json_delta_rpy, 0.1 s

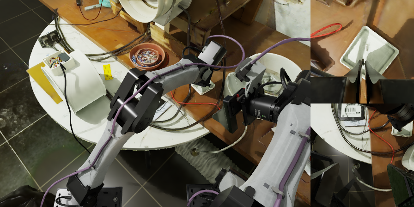R 195 -207 210, 66 56 -51, 65 -76 0, 87. L 434 -202 36, 63 -26 -73, -38 -92 0, 5. Camera -118 5 697, 56 -2 -83, -3 -100 0

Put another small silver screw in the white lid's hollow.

{"left": {"position": {"x": -0.1, "y": 0.3, "z": -0.7}, "grip": 0.00}}
